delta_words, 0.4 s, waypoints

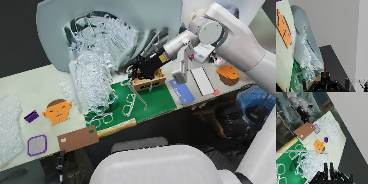R -20 450 235, -82 45 -36, -57 -72 40, 4. L -334 725 -1, -10 -16 98, 15 -98 -15, 3. Camera 844, 0 93 37, 100 0 0

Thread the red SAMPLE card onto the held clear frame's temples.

R right 0 close 4 L right 21 up 15 away 9 tipaway 2 cw 2 tipleft 2 close 3
